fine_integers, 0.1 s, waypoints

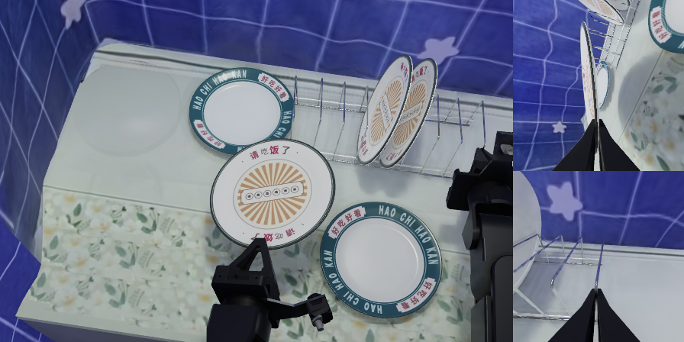R 569 -249 86, 93 -2 -37, 0 -100 6, 2. L 368 55 111, 97 -4 -24, -24 -25 -94, 3. Camera 110 19 811, 47 7 -88, 15 -99 0
56925,-24950,8609,25571,571,17332,226,36763,5453,11084,-15818,12675,-12777,277

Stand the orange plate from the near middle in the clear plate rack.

56784,-24956,8423,25677,546,17280,0,38904,1526,17204,-17893,9863,-16215,0
